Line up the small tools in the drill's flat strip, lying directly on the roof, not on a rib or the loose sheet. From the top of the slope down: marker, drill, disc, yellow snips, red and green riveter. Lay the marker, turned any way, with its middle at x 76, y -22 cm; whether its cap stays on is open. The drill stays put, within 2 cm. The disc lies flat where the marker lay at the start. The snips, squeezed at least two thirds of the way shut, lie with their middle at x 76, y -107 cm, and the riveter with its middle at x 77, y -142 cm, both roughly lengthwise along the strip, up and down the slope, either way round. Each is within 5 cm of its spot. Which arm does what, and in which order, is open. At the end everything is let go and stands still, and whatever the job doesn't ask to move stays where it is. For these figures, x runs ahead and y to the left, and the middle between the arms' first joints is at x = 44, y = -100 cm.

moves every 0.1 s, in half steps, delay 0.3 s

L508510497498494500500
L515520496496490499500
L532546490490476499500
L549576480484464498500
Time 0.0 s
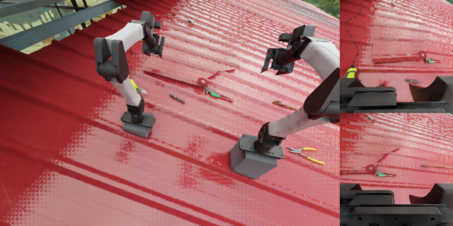C549 R636603409518568571596502473075 L481603455522567571596499471074

L566618472474444499494
L571654467466430500494
L573666465466418500500
L569662462470410500500
L569654464474408499494
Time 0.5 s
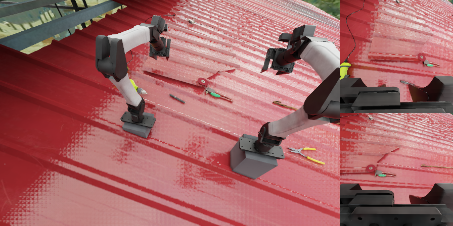C549 R636603409518568571596502473075 L493609453515570570599495484067

L576640471480406497494
L591622481489408493495
L601616485493408489500
L603620481491410489494
L602626475489412491500
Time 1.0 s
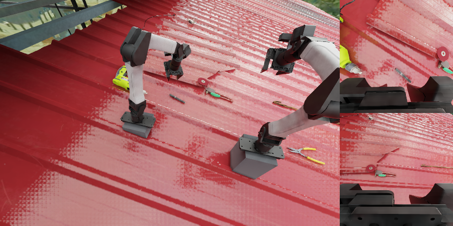C549 R636603409518568571596502473075 L510641444481585549595503532060

L592616471487422488500
L585604468487432488500
L560576471489448493500
L545558476491460495500
L523538477492476497500
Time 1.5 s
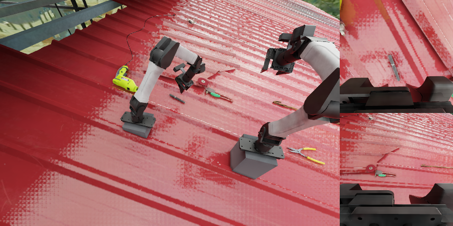C549 R636603409518568571596502473075 L531665441463590525565506576052

L511528479494486499500
L503524480494492501500
L500524482496496503500
L498522482495498505500
L498522482493500505500
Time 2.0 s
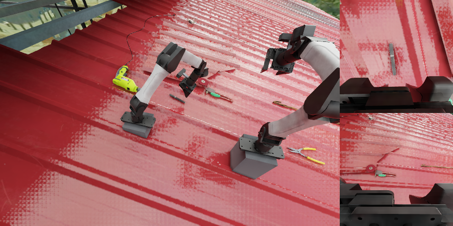C549 R636603409518568571596503473075 L536670440464591517552505585052

L498520484493500505500
L498514488
L499506496
hold
hold
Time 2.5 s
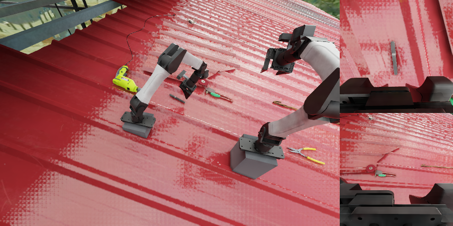C549 R636603409518568571596503473075 L536672438462591515551507586052

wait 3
L494502503
L491502505502500498500
L478506513
L463510520502502498500
L443512523502502500500
L429504535504502499500
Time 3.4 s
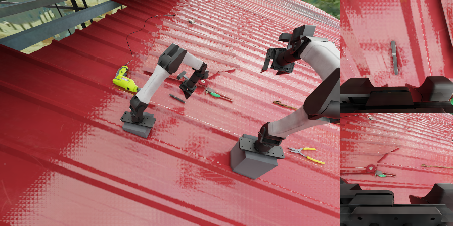C549 R636603409518568571596503473075 L537673438463592515551506586052

L428492543506502497500
L431482548509504495500
L438484541508506497500
L442492529506508501500
L450500514501506506500
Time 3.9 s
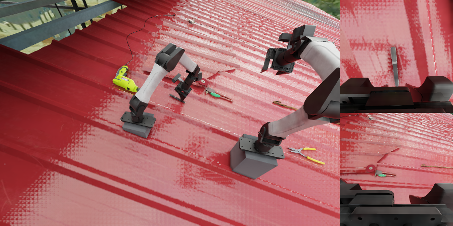C549 R636603409518568571596503473075 L527680443465592515550505586052

L455506504499506508500
L466508502499504508500
L464514497499504508500
L466514498499502508500
L464516497497502510500
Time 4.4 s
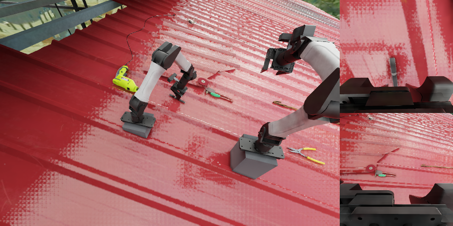C549 R636603409518568571596503473075 L522682445465593515552506585052

L466514498499500510500
L466514500499500508500
L468510500499500508500
L468508500499500508500
L470508500499500508500
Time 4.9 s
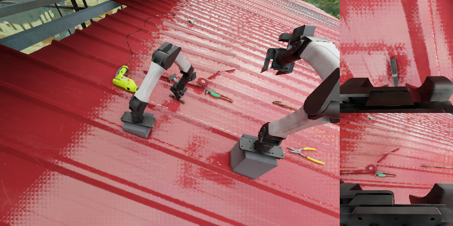C549 R636603409518568571596503473075 L521683445465592515553506584052

L470508500499500508500
L474508501499500506500
L484504500
L494502501
hold
hold
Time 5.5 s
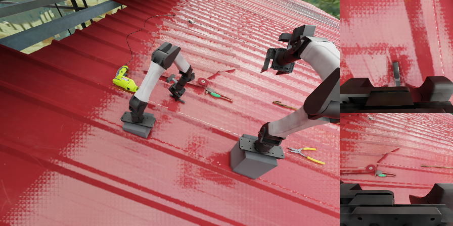C549 R636603409518568571596503473075 L518684445462592514553509585052

hold
hold
L502498498500500500460
L502498498500500500460
L502498500500500500463
L502498500500500500485
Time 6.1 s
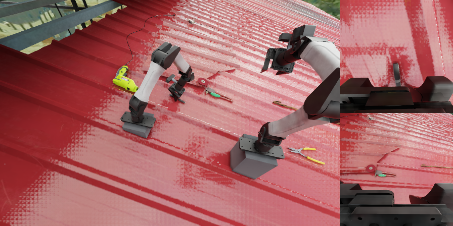C549 R636603409518568571596503473075 L517684445462591514553509584045

L502498500500500500489
L502498500500500500489
L502498500500500500489
L502492500
L500484502
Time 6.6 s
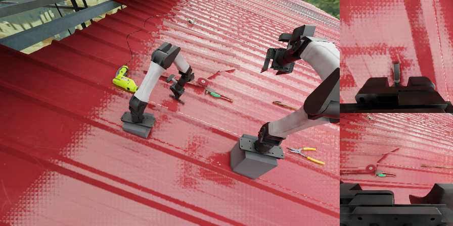C549 R636603409518568571596503473075 L517684445462591514553509584012

L498466504
L497446506
L500428512504500497490
L509412523509500491490
L515416528511500489490
L516428530511500489490
L517448526511500491490
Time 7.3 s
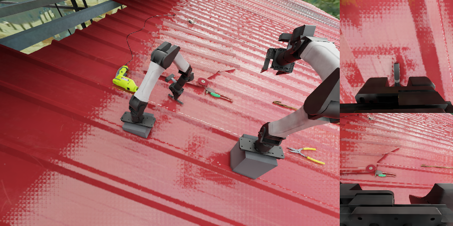C549 R636603409518568571596503473075 L514681442458590510552515584012

L515458524509500491490
L515462524509500491490
L515462524509500491490
L515462524509500491490
L515462524509500491490
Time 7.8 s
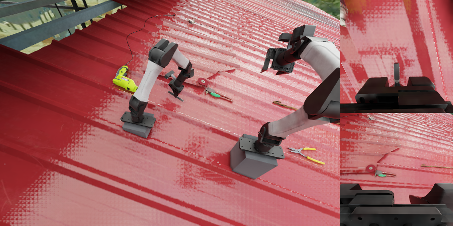C549 R636603409518568571596503473075 L514676443459590511553514584012

L515466522509500491490
L512478514507500495490
L503492504
hold
L499504496
L499504496
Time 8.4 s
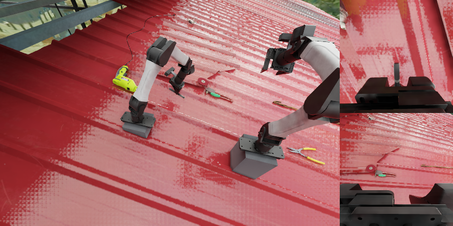C549 R636603409518568571596503473075 L516670446463591516553507585012

L498504498
L498504498
L498504498
L498504498
L498504498
L498504498
L498504498
L500504498
L500504498
L498504498
L498504498
L498504498
L498504498
L488498500
L478492501500500500490
L449474508504498499490
L422456512506496497490
L396426525513496492490
L381412531517498490490
L367410530517500492490
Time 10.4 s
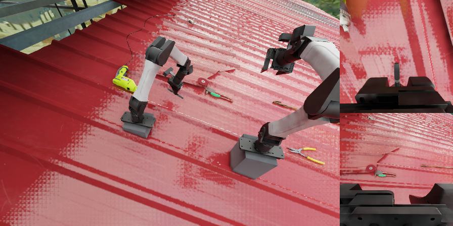C549 R636603409518568571596503473075 L511670446461591514552508585012

L362418525515502496490
L360430523510504497490
L360436521508506499490
L358444520508506499490
L361448519506508499490
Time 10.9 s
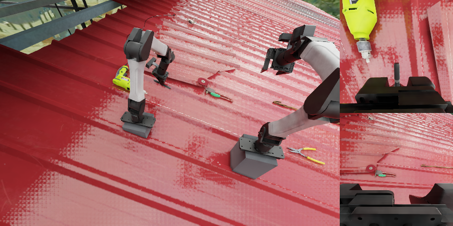C549 R636603409518568571596503473075 L486653453467591523545494589012

L365454519504510497490
L368458520502512496490
L369456528505514495490
L372444542511514495490
L370440554515516496490
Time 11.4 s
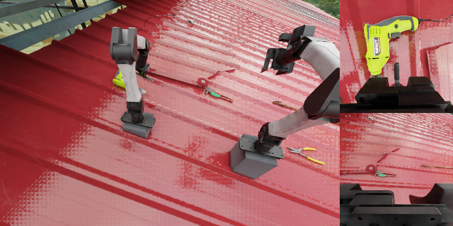C549 R636603409518568571596503473075 L453642459465590527539488591012

L370450554513516496490
L371464550509514495490
L369466548507514493490
L369464548509512493490
L369462550511512495490
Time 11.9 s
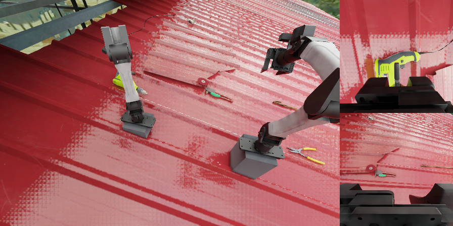C549 R636603409518568571596503473075 L419631467465588532537482591012

L375468549511512495490
L379476547511512495490
L396502543509512495490
L410522539509510495490
L440554529505510495490
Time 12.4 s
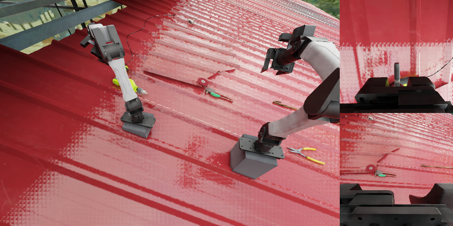C549 R636603409518568571596503473075 L388623475465587536536477590012

L459576523503510494490
L475586519503508494490
L489594511501506494490
L500594500497506492490
L505592495495506489490
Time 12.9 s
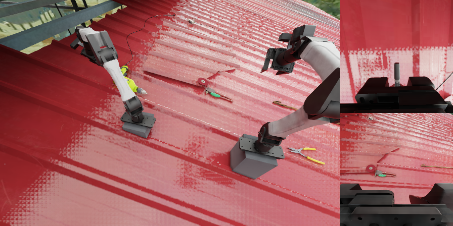C549 R636603409518568571596503473075 L374630480465585540538474589012

L505572495495504489490
L505554493495504491490
L505540495497504492490
L504534497497504494490
L505534495497504492490
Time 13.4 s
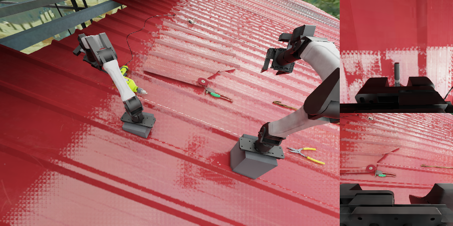C549 R636603409518568571596503473075 L372640481466584541539473588012

L505534495497504492490
L504534497499504494490
L504532497499504494490
L507528495497502494490
L507522495497502494490
L504512497
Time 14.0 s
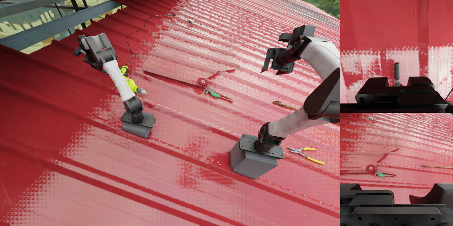C549 R636603409518568571596503473075 L371642481467585541540473588012

L502502498
hold
hold
L500496500500500502514
L500494500500500502506
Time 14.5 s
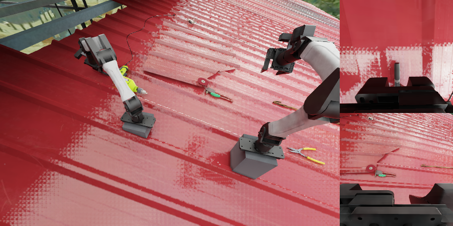C549 R636603409518568571596503473075 L372645481469586541540473588012

L500494500500500502522
L500492500500500502511
L500492500500498500510
L500492500
L498490504
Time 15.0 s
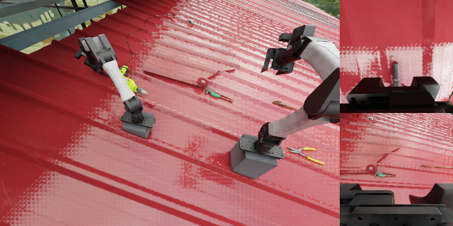C549 R636603409518568571596503473075 L372645481470586541540473588031

L498490504
L498490504
L498490504
L498490504
L498490504
L498490504
L498490504
L498490504
L498490504
L498490504
L498492504
L500494502
L500496502
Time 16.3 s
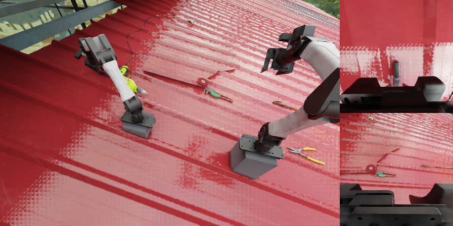C549 R636603409518568571596503473075 L373645480470587540539473588035

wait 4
L500494500502500502500
L500488500
L500476500503500504500
L500462500505500505500
L504434501505500505500
L506404501507500507500
L513376508511502509500
L523360513513504510500
L554374517515508508500
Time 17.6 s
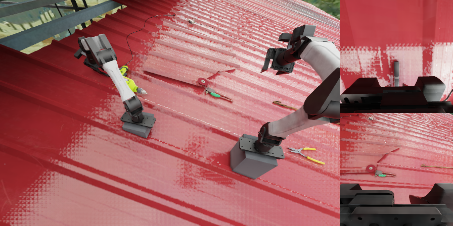C549 R636603409518568571596503473075 L373643480471587539539474588035

L584398523517512506500
L626442520516518500500
L654484511513520496500
L673522506509524491500
L681540505508524487500
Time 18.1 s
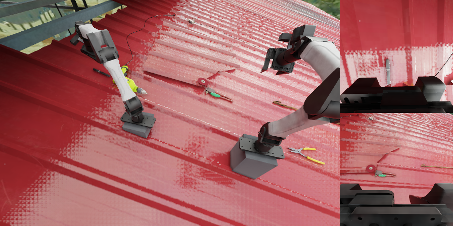C549 R636603409518568571596503473075 L380621482468582547543469585035

L683544501510524487500
L681538501512522487500
L678536494514520488500
L676536494514516488500
L673544488512512485500
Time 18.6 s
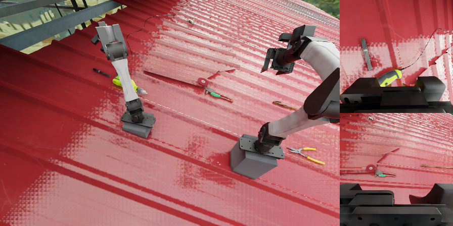C549 R636603409518568571596503473075 L413623486477577559555460573035

L669550485510508485500
L662556480510502485500
L656558479510498487500
L652560477510494487500
L648562474512490485500
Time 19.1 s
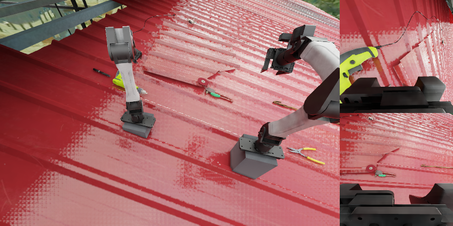C549 R636603409518568571596503473075 L454629489493568573562445557035

L642566474512486485500
L639576471510482485500
L635592473506480485500
L629608468504478486500
L623610469503476488500
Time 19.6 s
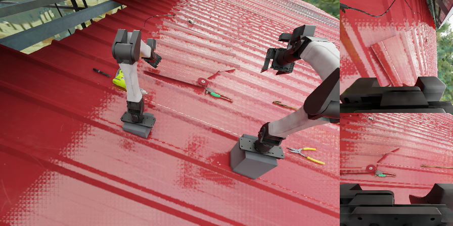C549 R636603409518568571596503473075 L486633489502556583557432545035

L621602471505476489500
L620592477510476487500
L628570490516476486500
L633554499522476483500
L635550499524478483500
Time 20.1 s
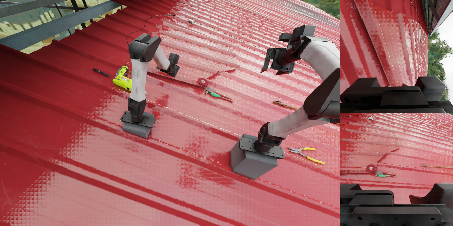C549 R636603409518568571596503473075 L519649485502549587547423543035

L630558494522478483500
L626564492520478484500
L616566491518480486500
L606566489518482488500
L582572486513484494500
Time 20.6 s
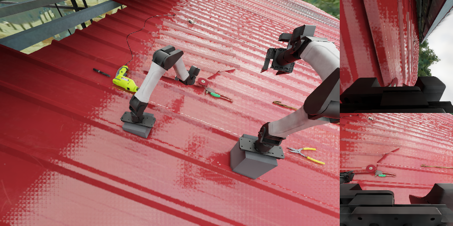C549 R636603409518568571596503473075 L552661484500537593534413534035

L565578484508486497500
L540578483504490501500
L526572483502492500500
L512560485502494502500
L506548487
